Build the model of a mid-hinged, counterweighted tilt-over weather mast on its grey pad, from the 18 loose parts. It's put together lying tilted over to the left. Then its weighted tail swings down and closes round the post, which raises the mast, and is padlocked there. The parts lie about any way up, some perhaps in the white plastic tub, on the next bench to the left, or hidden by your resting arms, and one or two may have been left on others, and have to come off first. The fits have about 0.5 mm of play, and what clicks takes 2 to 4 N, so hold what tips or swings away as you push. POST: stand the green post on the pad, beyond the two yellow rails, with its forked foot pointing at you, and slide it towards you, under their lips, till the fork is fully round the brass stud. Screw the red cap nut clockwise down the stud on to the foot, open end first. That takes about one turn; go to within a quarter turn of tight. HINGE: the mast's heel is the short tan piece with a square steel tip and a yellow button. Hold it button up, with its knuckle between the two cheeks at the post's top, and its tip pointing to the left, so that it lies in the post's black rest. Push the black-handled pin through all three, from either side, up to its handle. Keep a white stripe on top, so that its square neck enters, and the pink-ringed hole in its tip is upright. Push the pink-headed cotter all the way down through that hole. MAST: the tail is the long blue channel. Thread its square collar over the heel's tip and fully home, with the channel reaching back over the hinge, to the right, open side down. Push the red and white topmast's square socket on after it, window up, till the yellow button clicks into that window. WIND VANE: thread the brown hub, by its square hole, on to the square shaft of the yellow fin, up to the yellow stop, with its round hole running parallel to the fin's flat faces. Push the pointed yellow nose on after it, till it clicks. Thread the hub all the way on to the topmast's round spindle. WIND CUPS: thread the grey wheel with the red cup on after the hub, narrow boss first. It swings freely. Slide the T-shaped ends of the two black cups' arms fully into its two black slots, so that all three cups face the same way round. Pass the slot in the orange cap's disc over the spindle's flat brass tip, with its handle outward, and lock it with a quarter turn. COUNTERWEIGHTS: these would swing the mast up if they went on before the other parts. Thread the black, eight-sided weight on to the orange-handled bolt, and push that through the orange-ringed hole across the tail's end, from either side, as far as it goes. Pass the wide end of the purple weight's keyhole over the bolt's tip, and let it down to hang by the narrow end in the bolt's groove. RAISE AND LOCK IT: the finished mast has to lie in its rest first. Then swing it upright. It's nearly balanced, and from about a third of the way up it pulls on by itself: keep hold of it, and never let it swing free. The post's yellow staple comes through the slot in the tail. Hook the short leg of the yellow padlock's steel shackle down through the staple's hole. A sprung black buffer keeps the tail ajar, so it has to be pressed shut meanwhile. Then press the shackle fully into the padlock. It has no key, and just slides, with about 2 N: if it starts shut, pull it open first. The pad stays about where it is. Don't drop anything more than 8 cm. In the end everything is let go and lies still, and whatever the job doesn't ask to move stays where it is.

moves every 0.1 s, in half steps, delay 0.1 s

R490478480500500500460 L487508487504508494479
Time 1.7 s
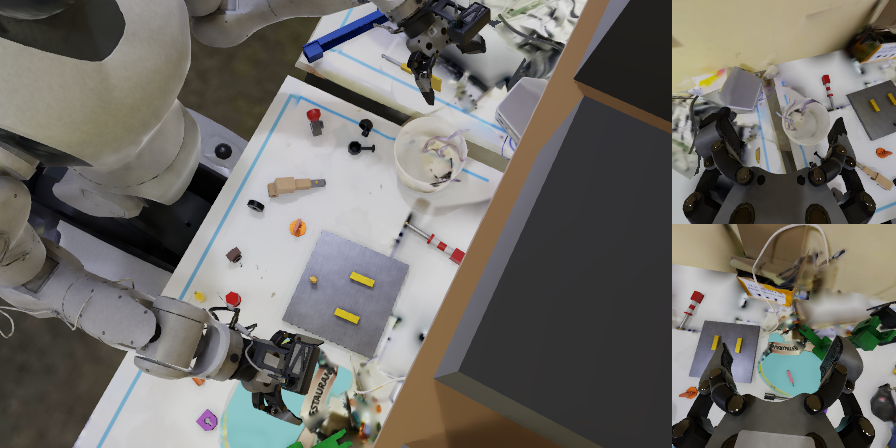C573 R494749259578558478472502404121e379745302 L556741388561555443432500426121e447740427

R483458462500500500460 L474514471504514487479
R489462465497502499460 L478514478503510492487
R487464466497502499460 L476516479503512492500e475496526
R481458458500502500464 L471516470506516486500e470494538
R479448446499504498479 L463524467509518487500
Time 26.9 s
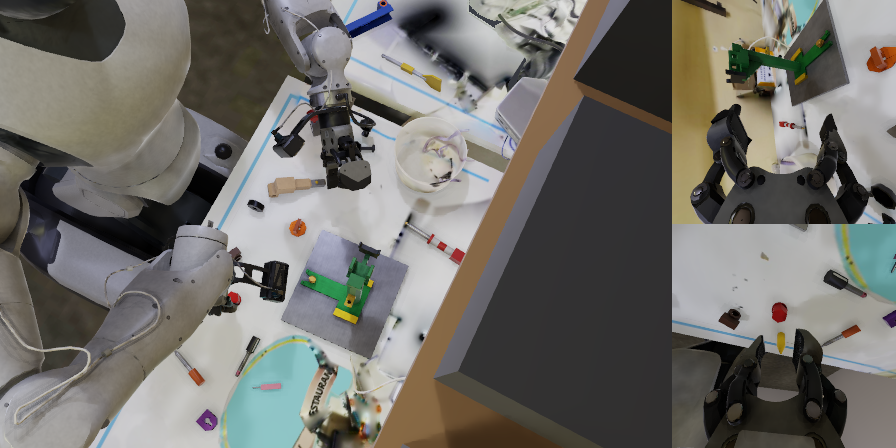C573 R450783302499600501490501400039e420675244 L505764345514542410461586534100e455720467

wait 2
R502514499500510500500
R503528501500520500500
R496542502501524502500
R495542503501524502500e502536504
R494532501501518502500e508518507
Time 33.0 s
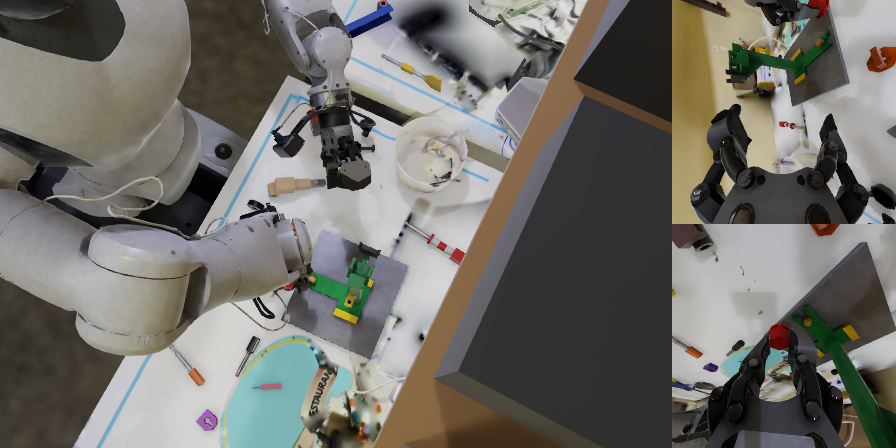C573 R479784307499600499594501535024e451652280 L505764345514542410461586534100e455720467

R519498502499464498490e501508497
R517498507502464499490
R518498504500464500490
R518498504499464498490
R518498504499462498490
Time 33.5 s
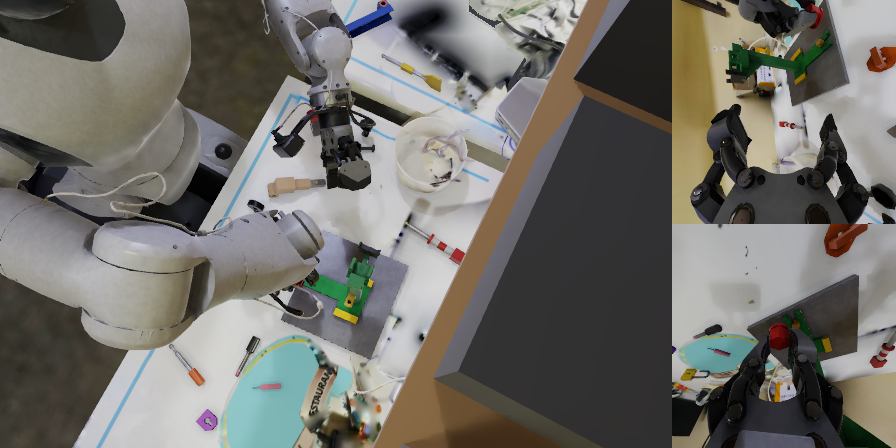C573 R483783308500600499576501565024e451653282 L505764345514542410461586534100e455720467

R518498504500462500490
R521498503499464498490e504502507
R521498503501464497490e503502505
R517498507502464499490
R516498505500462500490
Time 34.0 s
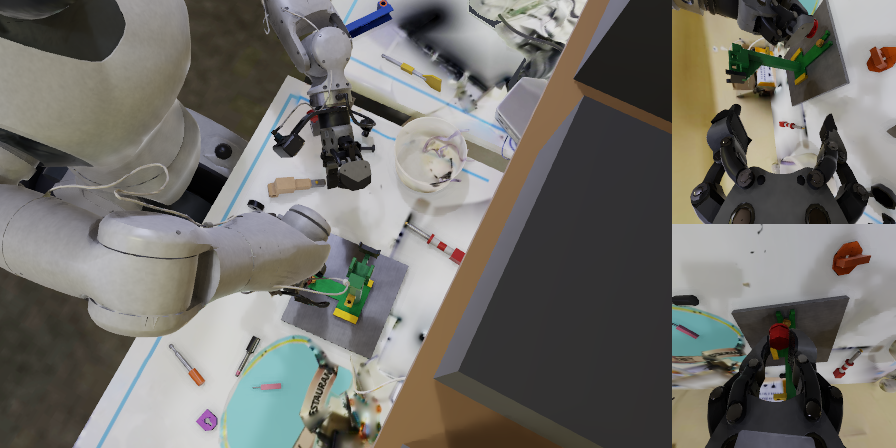C573 R487783309500600499549500587024e453653285 L505764345514542410461586534100e455720467

R520498503499462498490
R516506501499476498490
R509512500499492498490
R504516503500496500490e503520492
R504516503500494500490e504520489
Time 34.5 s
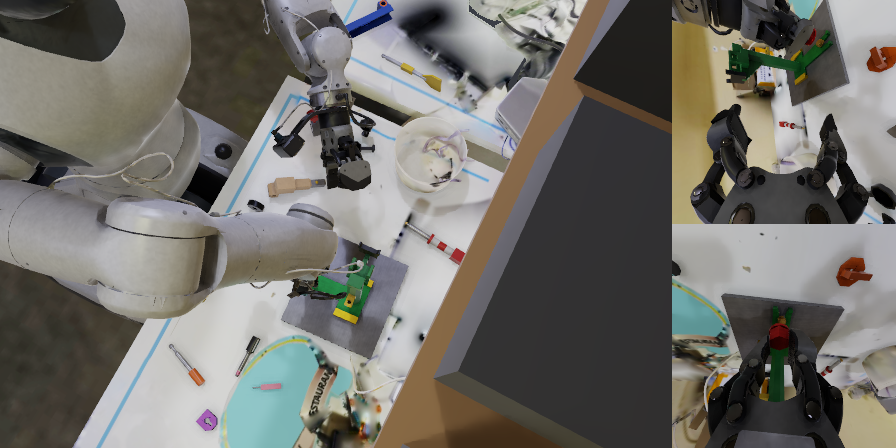C573 R489784310500600499529501596024e454653288 L505764345514542410461586534100e455720467

R504514503
R504514503502496499490
R503512501
R502506499
hold
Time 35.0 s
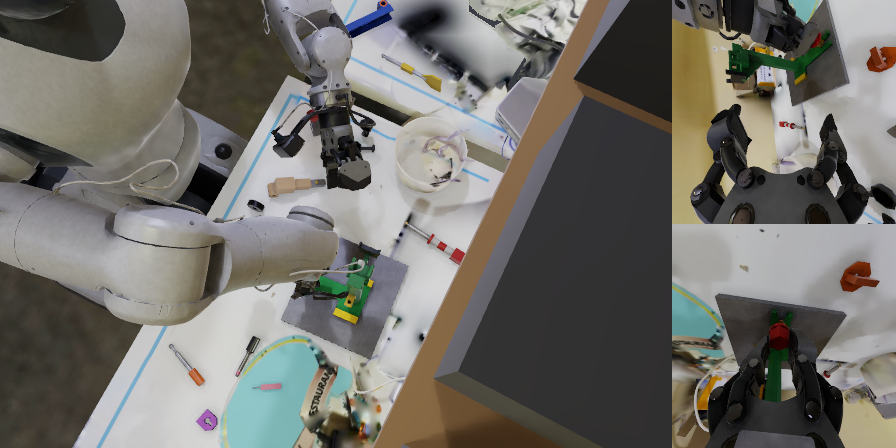C573 R490787310500600499526501597024e455656287 L505764345514542410461586534100e455720467

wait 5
R501506502502502499490
R499510503502504499490
R498506501
hold
hold
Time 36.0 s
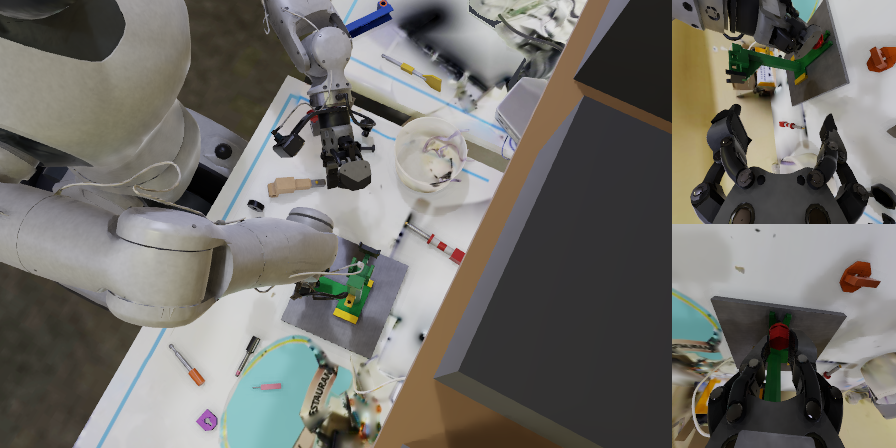C573 R490789311501600500527500596024e455658287 L505764345514542410461586534100e455720467

hold
R502502499501500497490
R502504499502498495490
R498510501
R497514499
R499508498
hold
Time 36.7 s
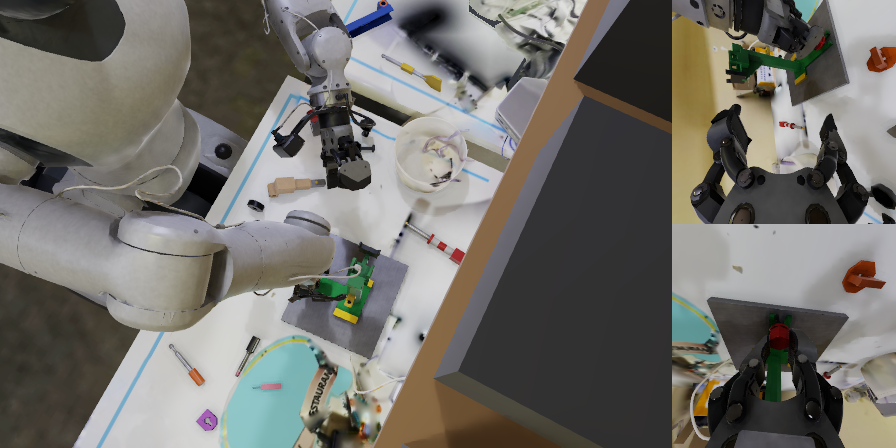C573 R490790310503600501526498596024e455659286 L505764345514542410461586534100e455720467

hold
hold
R502502499
R502504499
R500504500
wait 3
R502502499501516502507
R502502499503532501500
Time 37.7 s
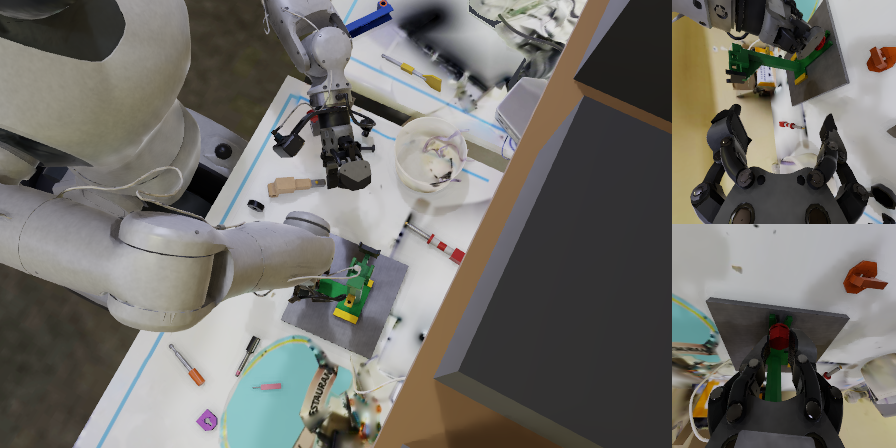C573 R490791310503600501528498596024e455659286 L505764345514542410461586534100e455720467

R500502500502536499500
R500502500500536500500
R501504502501538502500
R500504500503538501500
R500504500502536499500
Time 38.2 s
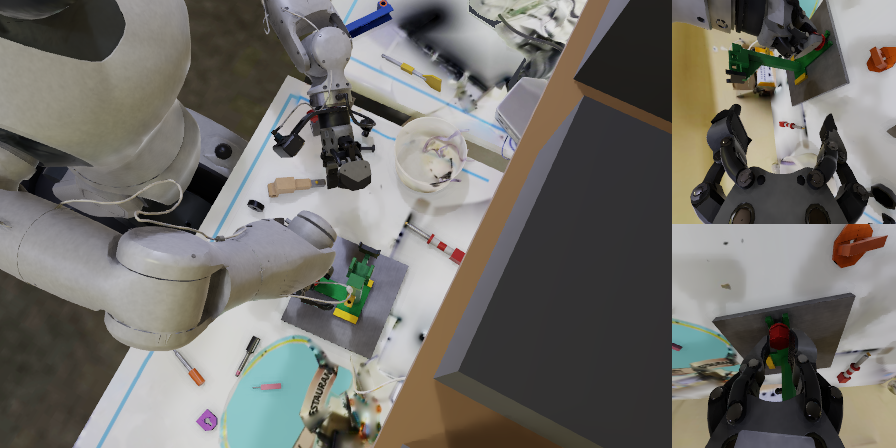C573 R490791310502600501558498581024e454662281 L505764345514542410461586534100e455720467

R500504500500536500500
R500504500500536500500e491522473
R500504500503538501500e491524473
R500504500503538501500
R500504500502538499500
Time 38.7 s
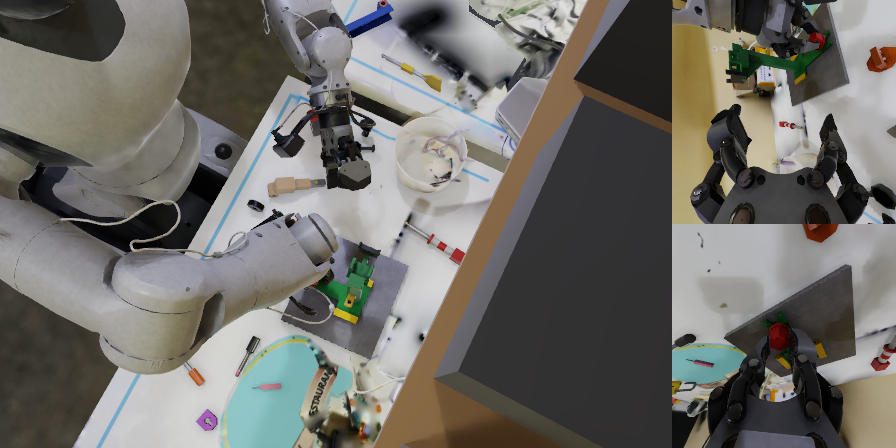C573 R490791310502600501582498557024e452666276 L505764345514542410461586534100e455720467

R501504502502538499500
R501504502501536502500
R501504502501536502500
R501504502502538499500e491520482
R500506500502538499500e490522480
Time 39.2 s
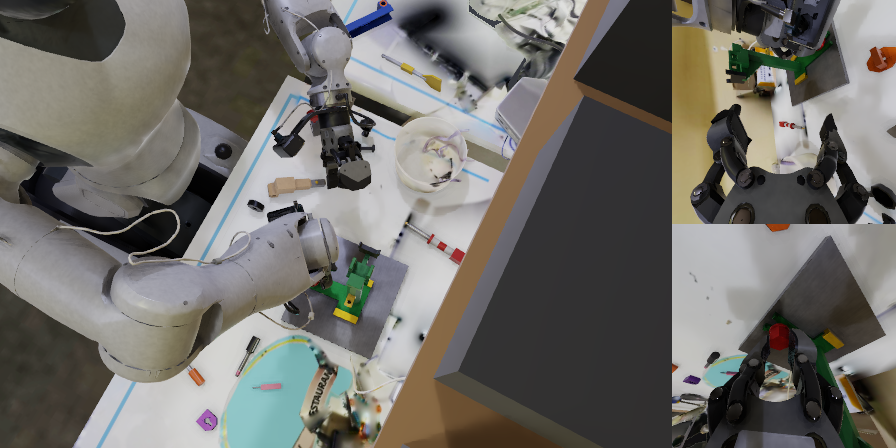C573 R490791310502600501598498522024e451668274 L505764345514542410461586534100e455720467

R500506500502538499500
R501504502502538499500
R501504502503538501500
R502504499503538501500
R502504499500538500500
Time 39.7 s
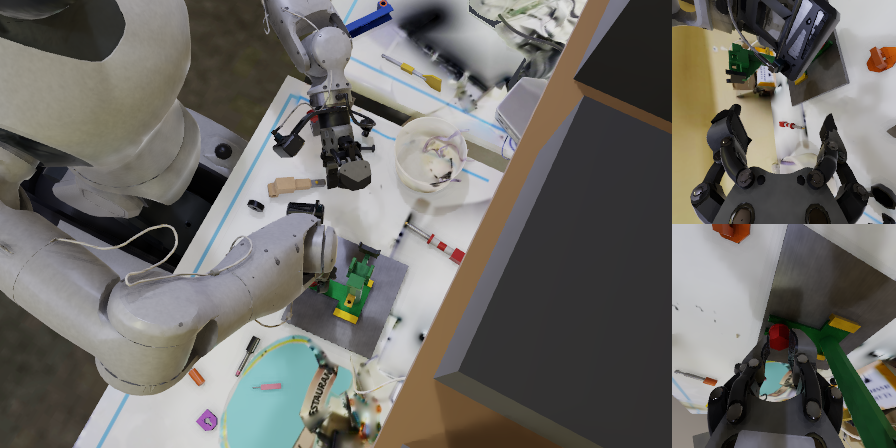C573 R490791311502600502600499490025e449671271 L505764345514542410461586534100e455720467

R503504501500538500500
R503504501502536499500e489524483
R502504499502538499500e486526482
R500504500503540501500
R500504500503538501500
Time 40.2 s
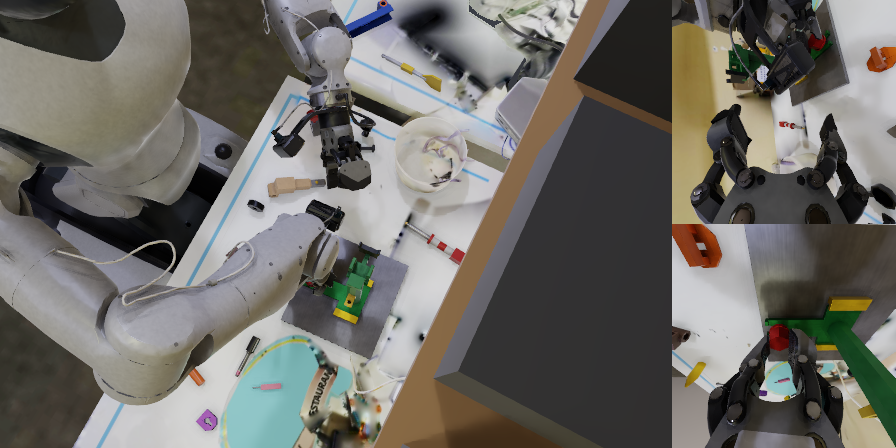C573 R490791311502600501590499457025e447675268 L505764345514542410461586534100e455720467

R500504500503538501500
R500504500500538500500
R500504500500538500500
R500504500502520499500e491520491
Re494514492
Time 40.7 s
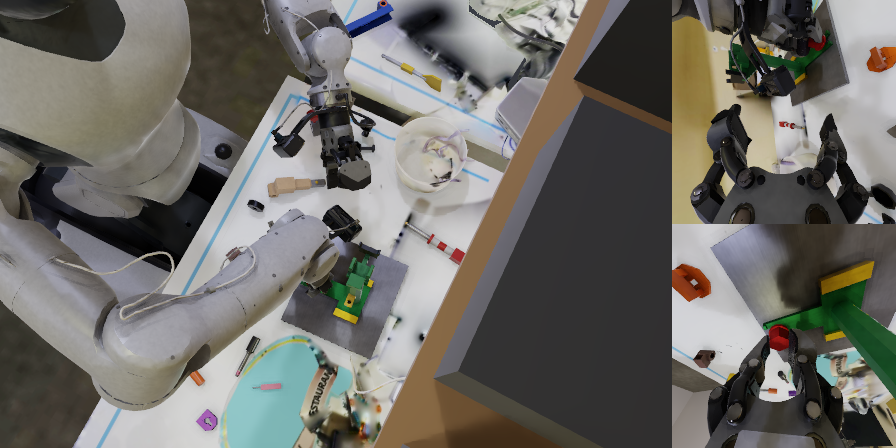C573 R490791311502600502572500430025e446678266 L505764345514542410461586534100e455720467

hold
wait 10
R500502500
R500500500
R500500500500500500515
R500500500500500500515
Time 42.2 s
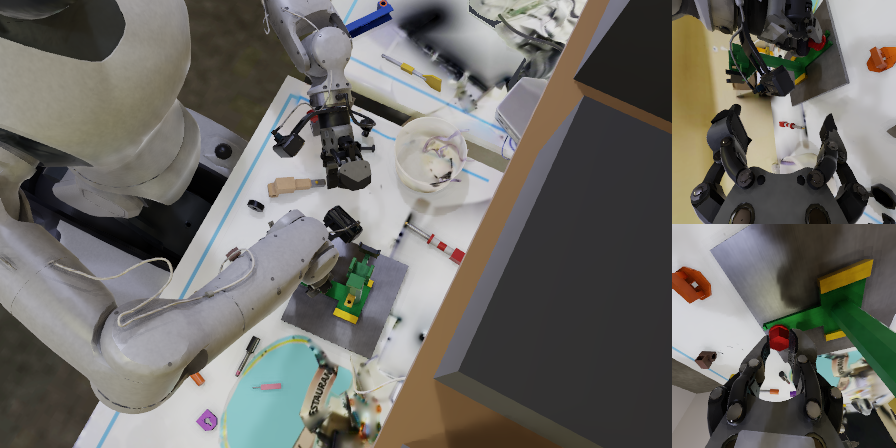C573 R490791311502600502571500430027e445679265 L505764345514542410461586534100e455720467

R500500500500500500511
hold
hold
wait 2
R500500500500466500500
R500500500497432499500
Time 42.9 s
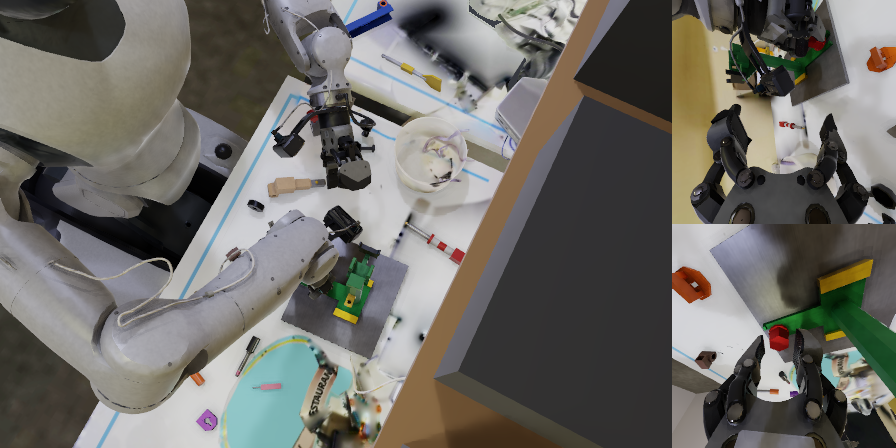C573 R490791311502600503575500433039e445679265 L505764345514542410461586534100e455720467

R504498498496422497500
R503498501496422497500e505490506
R502498499496422497500e502496504
R500498504500422500500
R498498501497422499500
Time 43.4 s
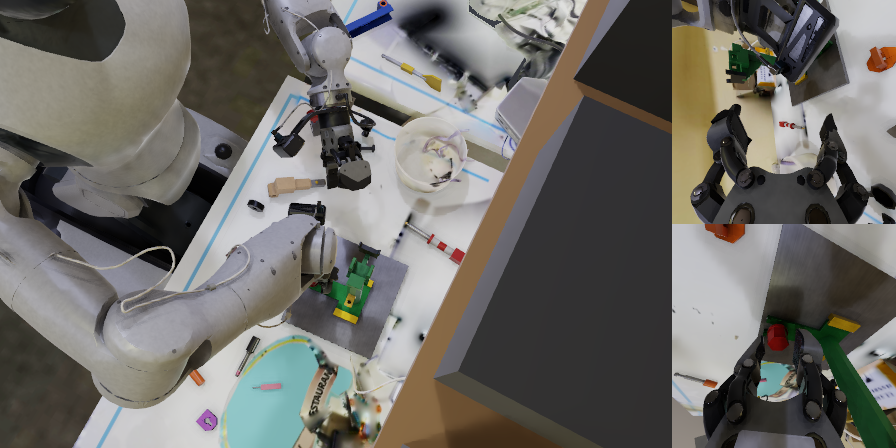C573 R490792311502600502600498500039e447676267 L505764345514542410461586534100e455720467

R502498499496422497500
R498498501497422499500
R498498501497422499500
R498498501497422499500
R496498502496422500500
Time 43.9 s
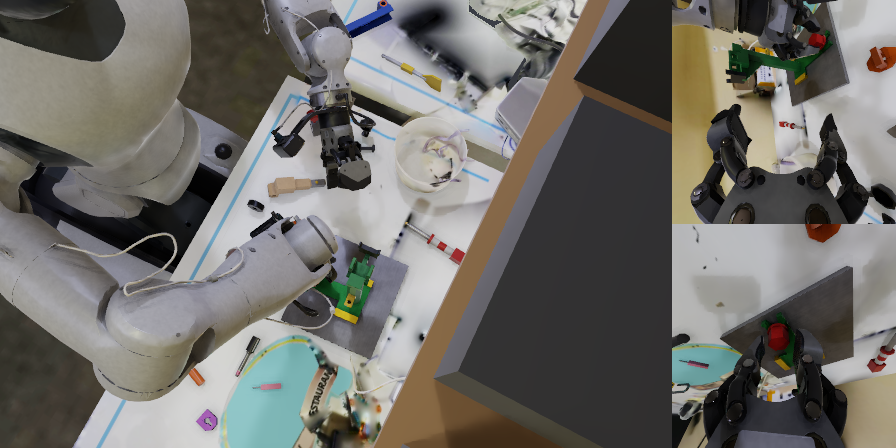C573 R490792310503600502574496567039e449672270 L505764345514542410461586534100e455720467

R498498501496422500500
R500498500496420497500
R502498495496454497495
R497498495496490502495
R498498501498498501494
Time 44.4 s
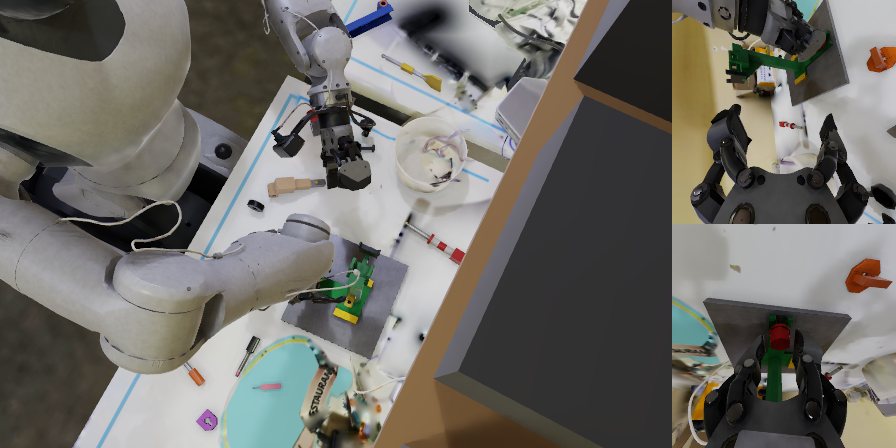C573 R490792310503600502526497596037e452666276 L505764345514542410461586534100e455720467

R501498502500500500494
R502498499500500500494
R502500499500500500494
R500500500500500500494
R501500502500500500494
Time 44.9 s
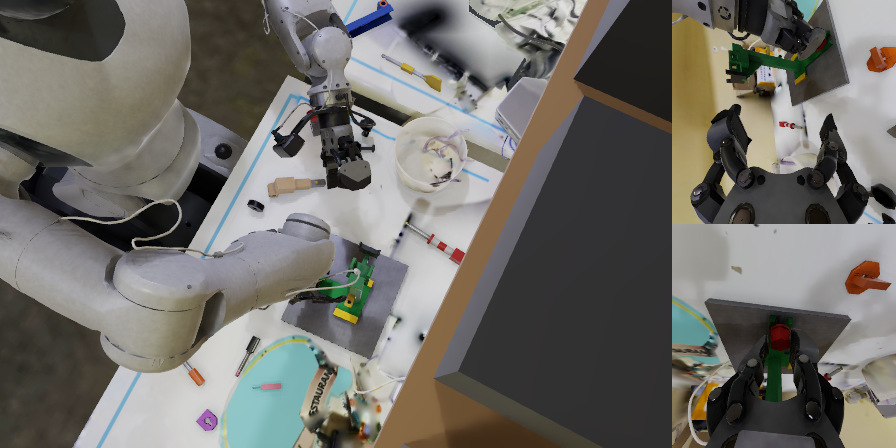C573 R490792310503600502526498597027e452665277 L505764345514542410461586534100e455720467

R500500500500500500494
R500500500500500500494
R500500500500500500495
R500500500500500500495
R500500500500500500507
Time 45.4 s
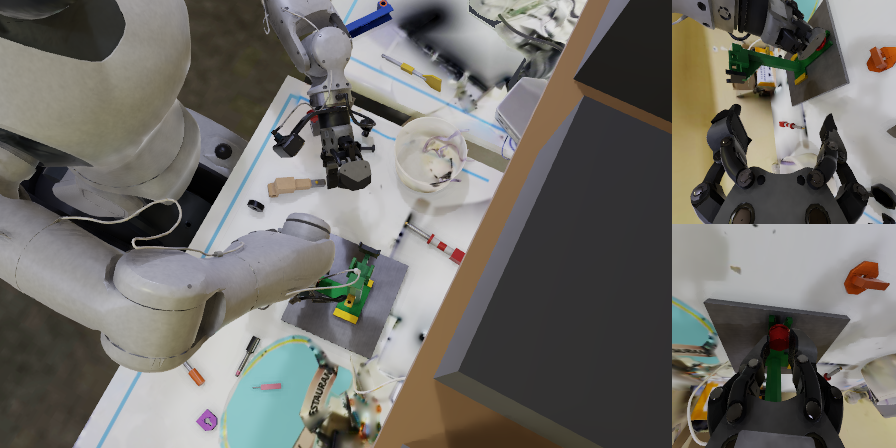C573 R490792310503600502526498597025e452665277 L505764345514542410461586534100e455720467

hold
hold
hold
R500500500500516500500
R500502500500532500500
R500504500503536501500
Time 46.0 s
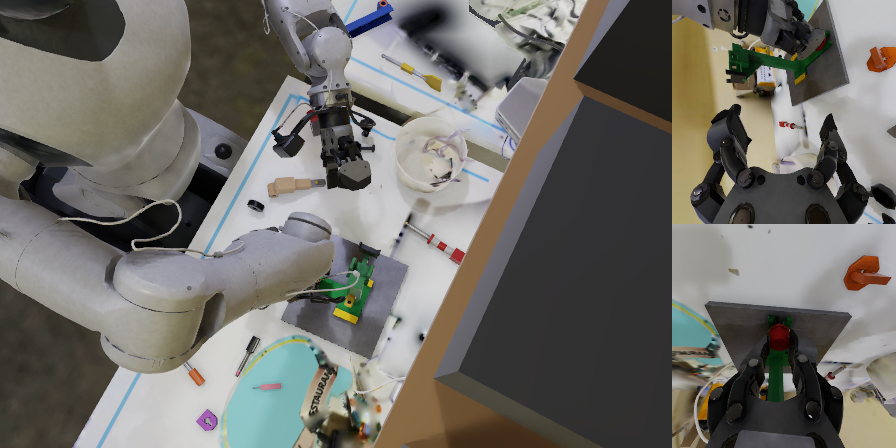C573 R490791310503600501534498594025e452666276 L505764345514542410461586534100e455720467

R500502500503536501500
R500502500501538502500
R500502500501538502500
R500502500502538499500
R500502500502538499500
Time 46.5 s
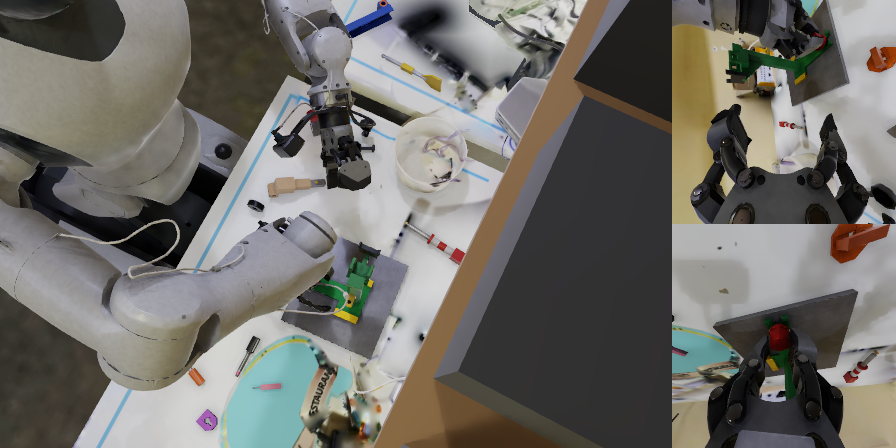C573 R490792310502600501564498577025e450670272 L505764345514542410461586534100e455720467

R500502500503536501500e499502498
R500502500503536501500e502498504
R502502499500536500500
R500502500500536500500
R500502500503538501500
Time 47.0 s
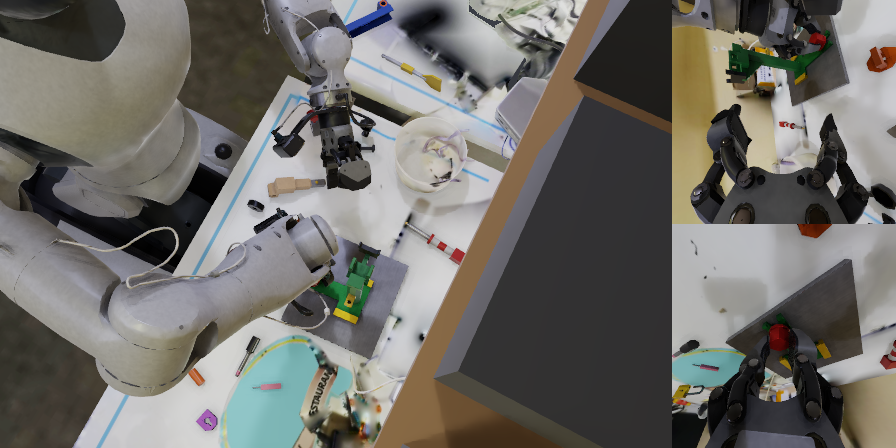C573 R490792310502600501586498551025e449672270 L505764345514542410461586534100e455720467

R500502500503538501500
R500502500502538499500
R501502502500536500500
R501502502501536502500
R501502502503538501500
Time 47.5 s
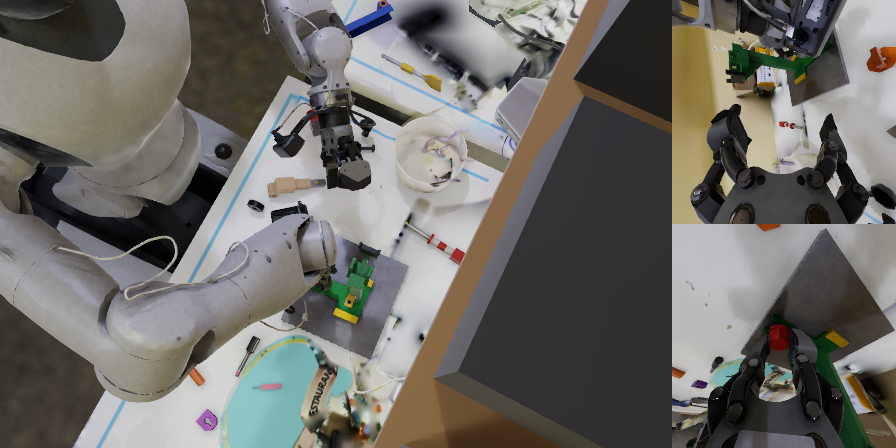C573 R490792310502600501598498518025e448674269 L505764345514542410461586534100e455720467

R500502500502538499500
R501502502502536499500
R501502502503536501500
R501502502503538501500
R503502501502538499500e488524486
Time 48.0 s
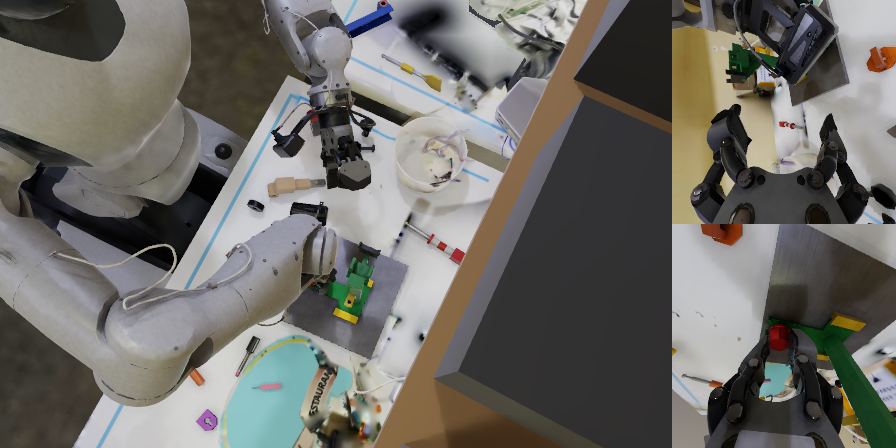C573 R490792311502600501599499484025e447677267 L505764345514542410461586534100e455720467

R503502501502538499500e486526485
R501502502503540501500
R501502502503538501500
R503502501503538501500
R503502501502538499500
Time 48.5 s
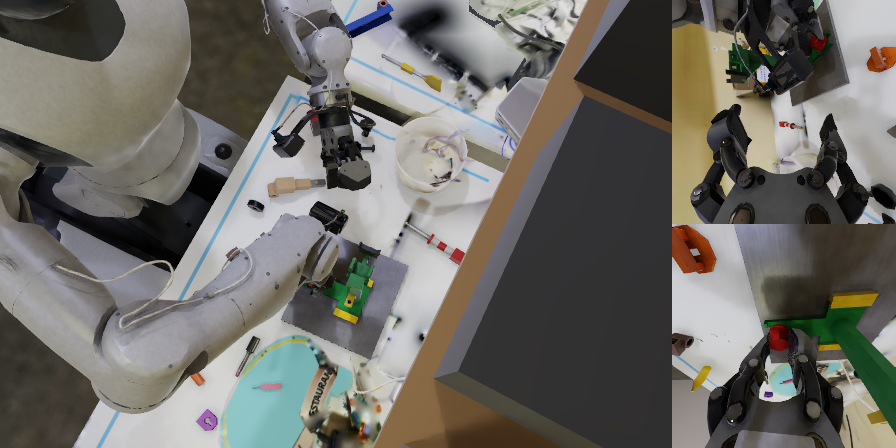C573 R490792311501600501587500451025e445681265 L505764345514542410461586534100e455720467

R503502501502538499500
R502502499502538499500
R502502499502522499500e489520492
Re493516495
hold
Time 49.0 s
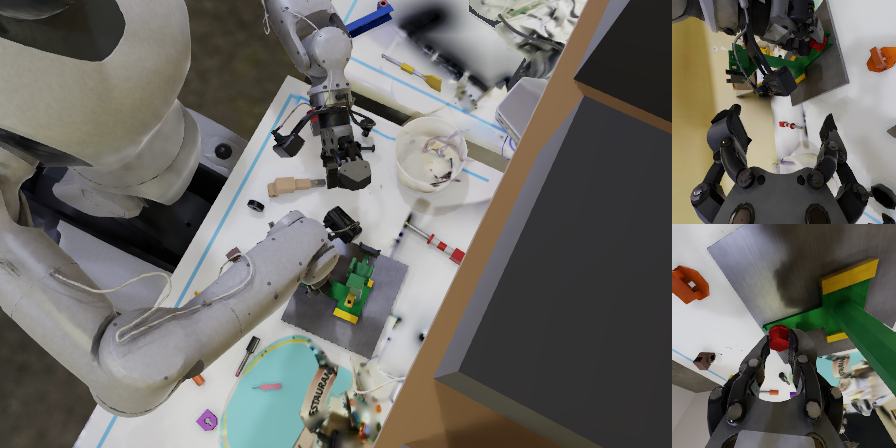C573 R490792311502600502571500430025e443684263 L505764345514542410461586534100e455720467

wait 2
R502500499
hold
R500500500500500500515
R502500499500500500515
R500500500500500500510
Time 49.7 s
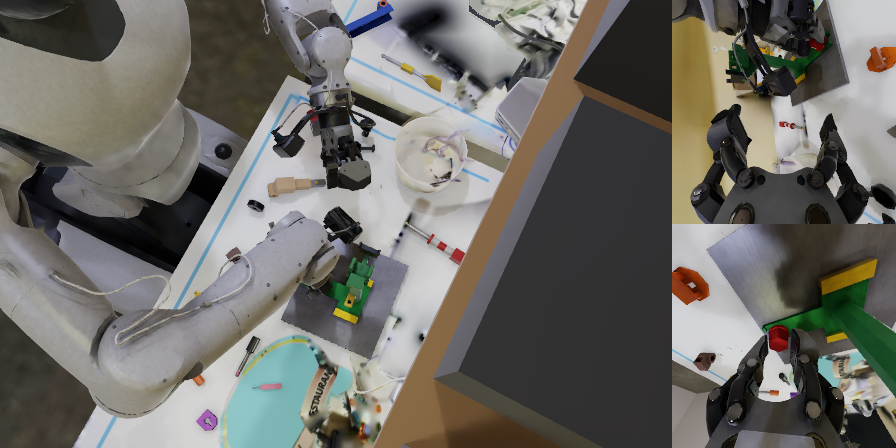C573 R490792311502600502571500429033e442685263 L505764345514542410461586534100e455720467

hold
hold
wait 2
R498500501500466500500
R500500500497432499500
R501498497496422497500
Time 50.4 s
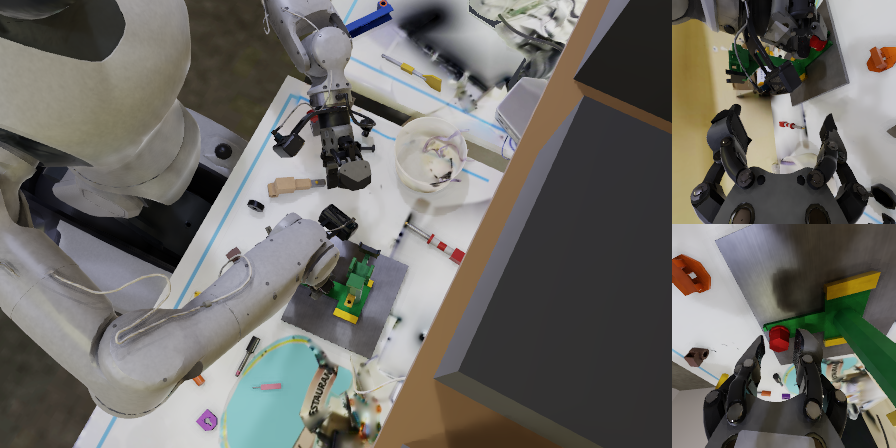C573 R490793311502600503582500443039e443684263 L505764345514542410461586534100e455720467

R502498499496420497500
R501498497496420497500e504494503
R500498500496422497500e500500500
R499500503497424499500
R498500501497422499500
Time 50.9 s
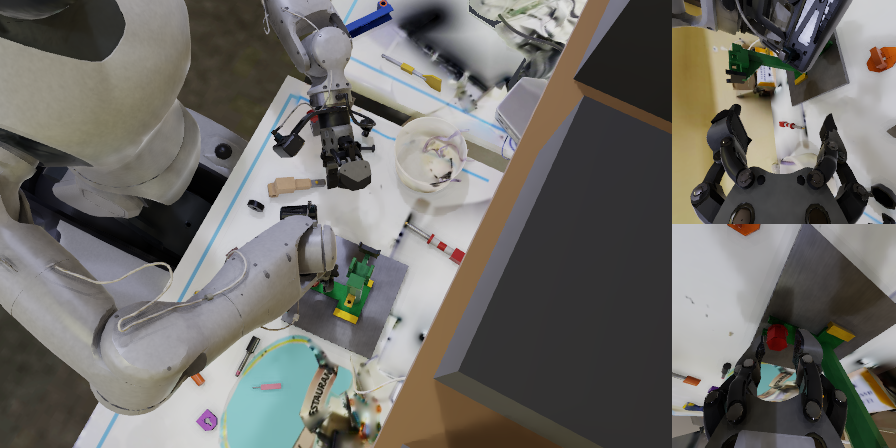C573 R490793311503600502599497514039e445681265 L505764345514542410461586534100e455720467

R502498499497422499500
R500498496496422500500
R501498497495422498500
R503498496496422497500e528448537
R501498497496422497500e530444545
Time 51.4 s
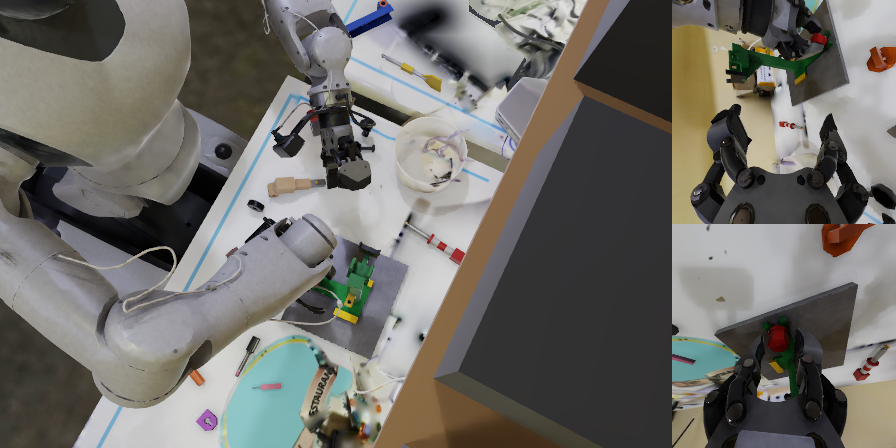C573 R490793311503600503563496577039e447676268 L505764345514542410461586534100e455720467

R502496490492420497500
R501498493496454500495
R502498495496488500495
R504498496497500499494
R504498498499500498494
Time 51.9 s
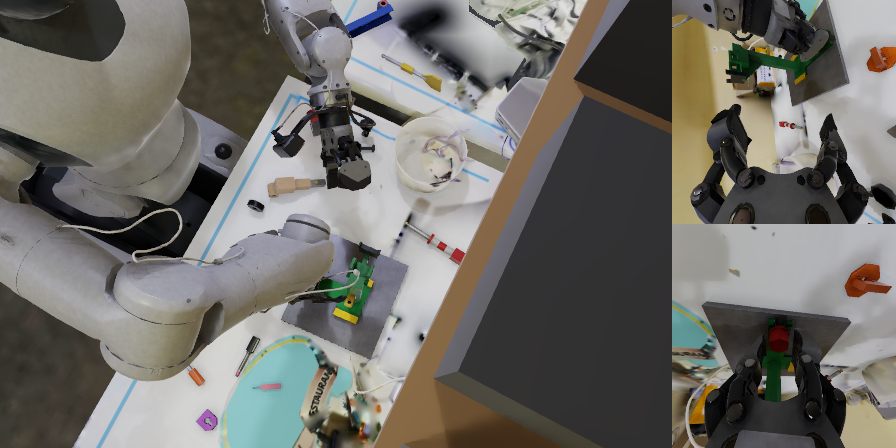C573 R490793311503600502526497597035e451668275 L505764345514542410461586534100e455720467

R504498498499500498494
R501498497500500500494
R502498499500500500494
R502500499500500500494
R502500499500500500494
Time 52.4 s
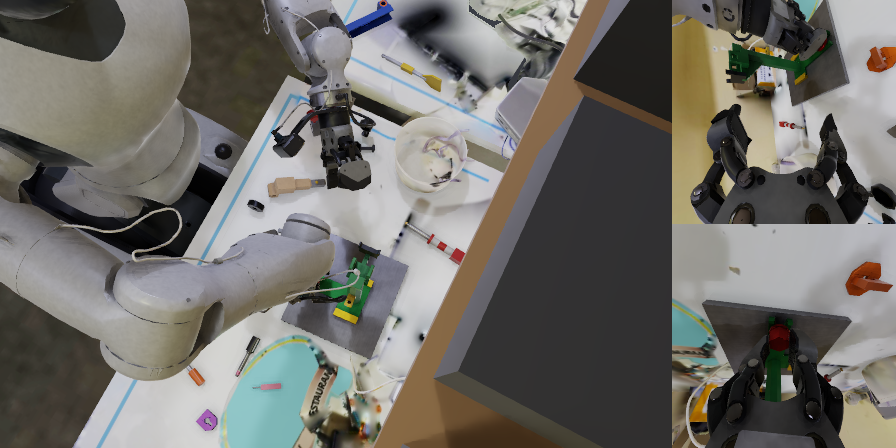C573 R490792310503600502526498597025e451668275 L505764345514542410461586534100e455720467

R500500500500500500495
R500500500500500500495
R500500500500500500507
hold
hold
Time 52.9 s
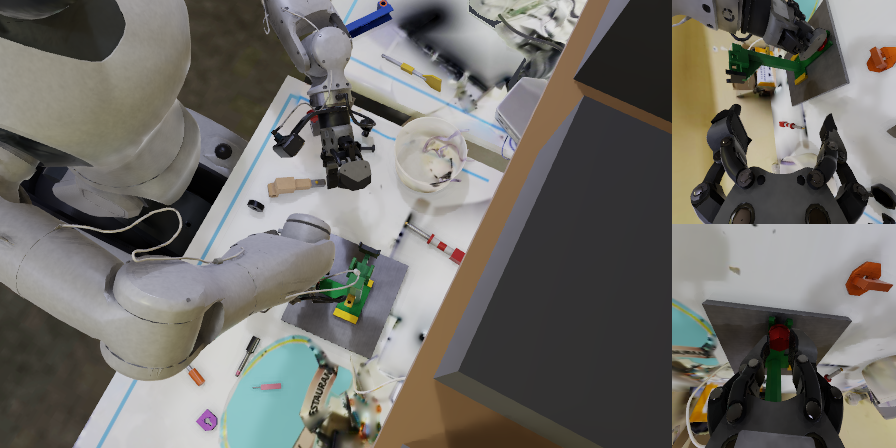C573 R490792310503600502526498597025e451668275 L505764345514542410461586534100e455720467

hold
R500502500500516500500
R500502500500532500500
R500502500503538501500
R500502500503538501500
R500502500501538502500
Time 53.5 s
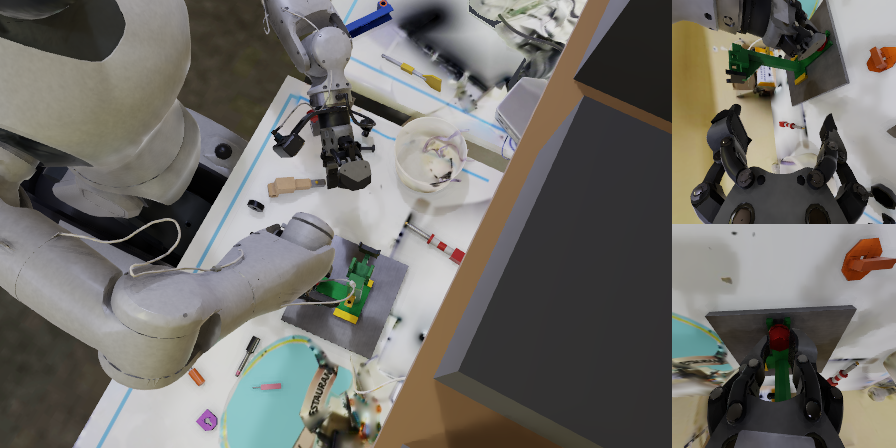C573 R490793310503600501546498589025e450671272 L505764345514542410461586534100e455720467

R500502500501536502500e496510493
R500502500502536499500e498504496
R502502499502536499500
R500502500502536499500
R500502500501538502500
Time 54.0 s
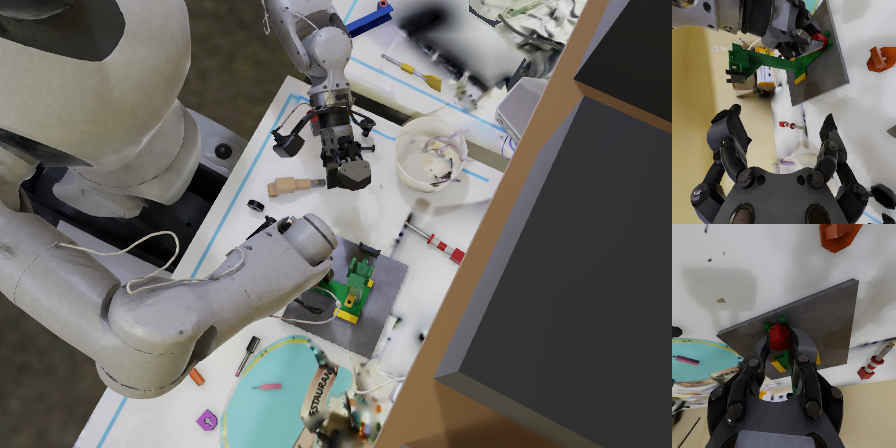C573 R490793310503600501574497567025e449674270 L505764345514542410461586534100e455720467

R500502500501538502500e501502502
R500502500503538501500e502498504
R502502499500534500500
R500502500500536500500
R500502500500536500500
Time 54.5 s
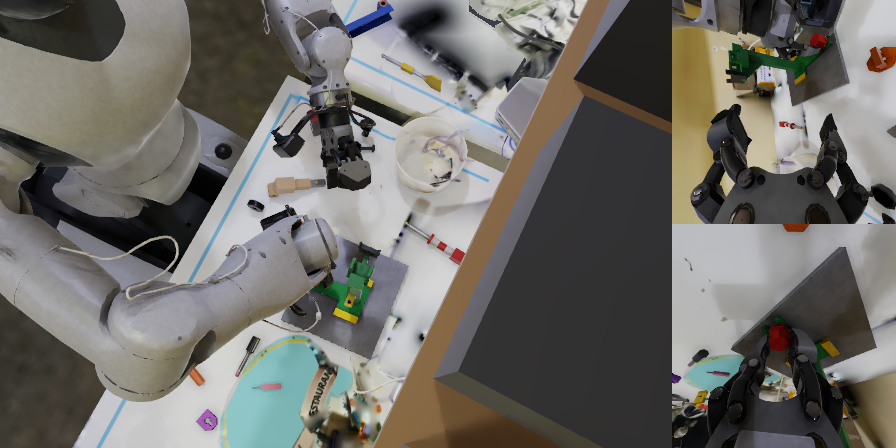C573 R490793310502600501593498538025e448675269 L505764345514542410461586534100e455720467

R500502500502536499500
R500502500502538499500
R500502500503538501500
R500502500503536501500
R500502500501538502500
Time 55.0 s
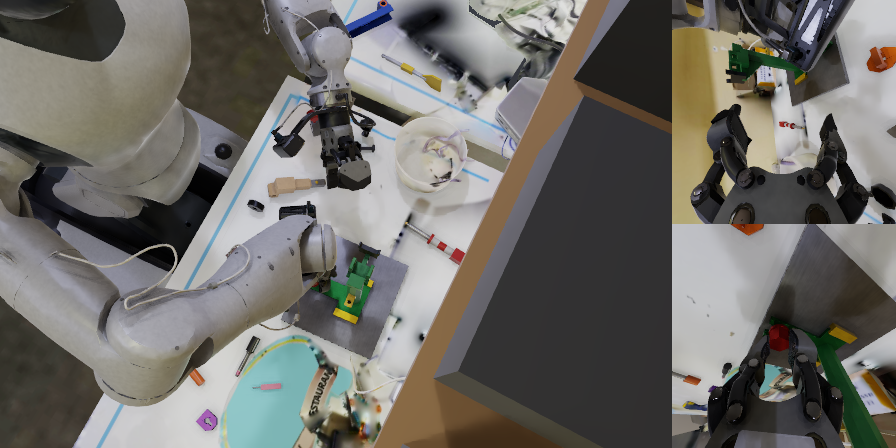C573 R490793311502600501600498504025e447677267 L505764345514542410461586534100e455720467

R500502500500538500500
R501502502502536499500e487524487
R501502502503538501500e486526485
R501502502503540501500
R503502501503538501500
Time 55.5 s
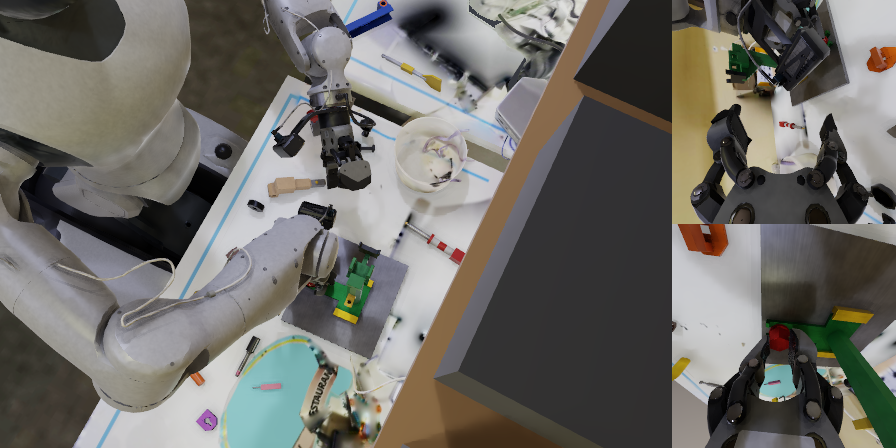C573 R490793311502600501595499470025e445681265 L505764345514542410461586534100e455720467

R503502501503536501500
R503502501502538499500
R503502501502538499500
R503502501502538499500
R502502499502538499500e486526489
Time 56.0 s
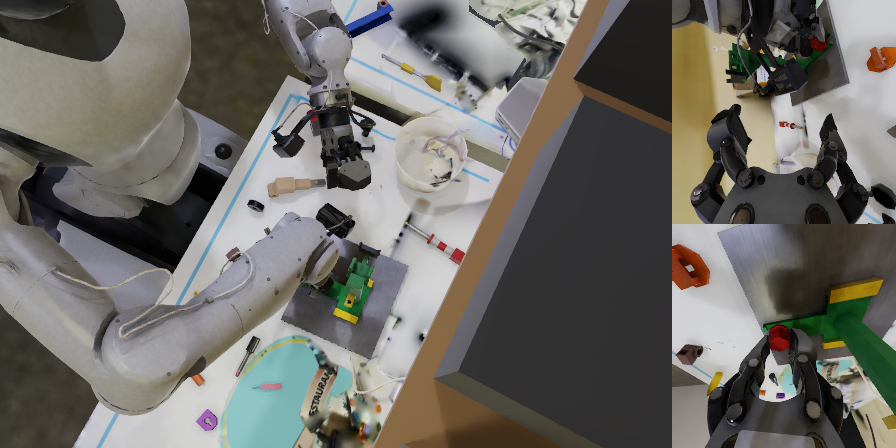C573 R490793311501600501579500439025e443684264 L505764345514542410461586534100e455720467

R502502499502522499500e487522491
R500502500502506499500
hold
hold
hold
R502502499500502500517
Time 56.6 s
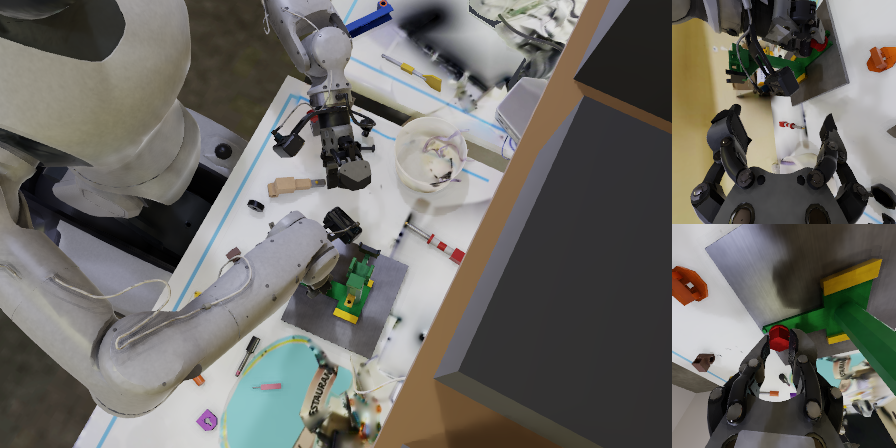C573 R490793311502600502571500430025e442687263 L505764345514542410461586534100e455720467

R502502499500502500517
R501500502500500500511
hold
hold
hold
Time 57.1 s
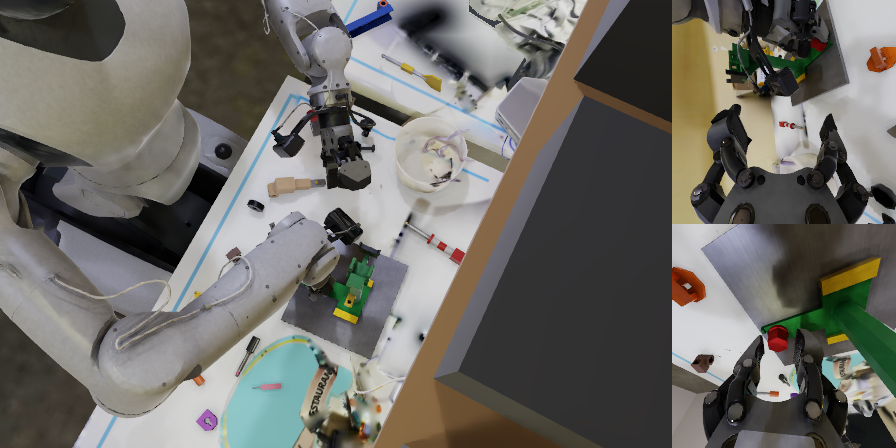C573 R490793311502600502571500429041e441687262 L505764345514542410461586534100e455720467

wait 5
R500476500
R500450500
R495434489498498501490
R485434479495494503490
R466460463488488506494
R452482455485482510500e484484481
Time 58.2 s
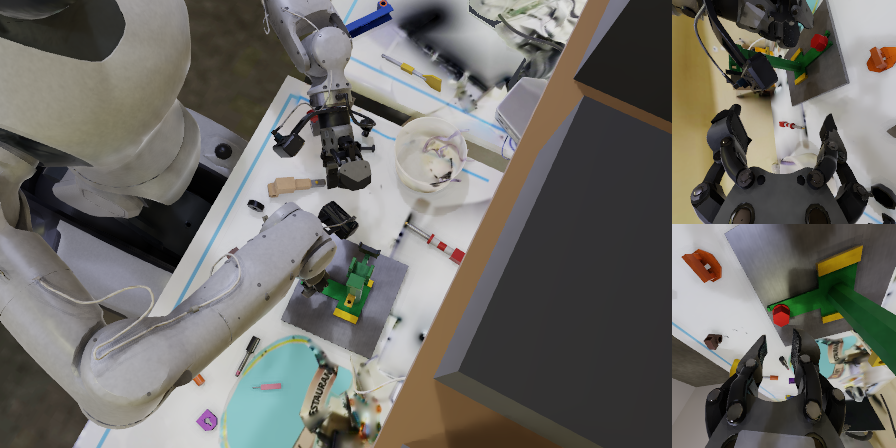C573 R487782309499600498573500432032e440680260 L505764345514542410461586534100e455720467

R457496459487486509500e486494485
R460500455487486509500
R455500447482482514500
R466500455486488512500
R467504456487486509500
